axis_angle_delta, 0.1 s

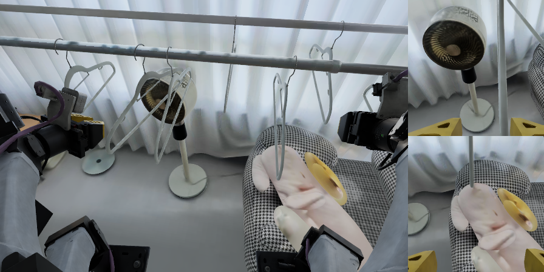R 233 -338 224, 78 -13 -61, -15 -99 3, 54. L 250 263 200, 86 -31 -40, -36 -93 -4, 29. Camera -113 -17 568, 67 4 -74, 4 -100 -1

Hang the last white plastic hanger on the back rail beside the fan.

right position: -1.0 0.5 -1.1; rotation: 0.45 0.89 0.11 5.1; gripper: 5.5
left position: -0.7 -1.1 -1.2; rotation: -0.67 0.14 -0.72 4.1; gripper: 3.0
